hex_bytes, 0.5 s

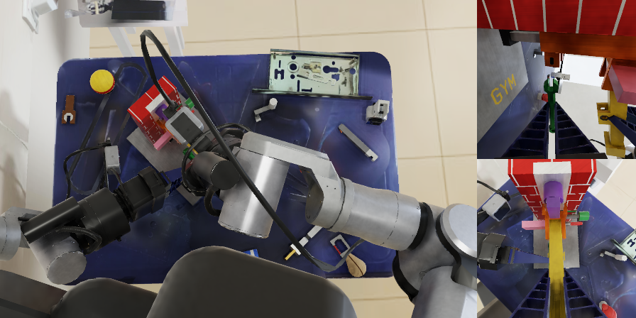R -57 979 191, -34 88 34, 70 0 71, 18. L -80 1064 184, 78 27 56, 18 -96 21, 9. Camera 1166, 0 98 18, 100 0 0

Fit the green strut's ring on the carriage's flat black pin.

800800800800800800FFF82B8298665B182886CFFF
